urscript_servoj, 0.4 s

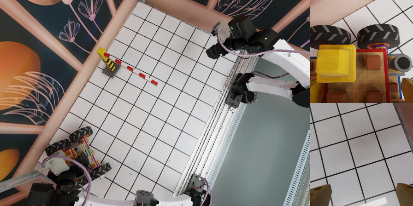R joints -19 54 51 -51 -2 -1, 240 -379 182, 54 -16 -82, -29 -96 -1, 75. L joints 15 144 153 -70 29 42, 573 381 179, 53 -35 -77, -56 -83 -1, 81. Camera 302 123 924, 8 -16 -98, -89 -46 0
servoj([-0.3274, 0.9483, 0.8828, -0.8955, -0.0282, -0.0157]) # right
rq_move(49) # right
servoj([0.2641, 2.5187, 2.6663, -1.2173, 0.5068, 0.7325]) # left
rq_move(33) # left

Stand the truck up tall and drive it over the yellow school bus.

servoj([0.3089, 2.3495, 2.5161, -1.1804, 0.5097, 0.7282]) # left
rq_move(31) # left
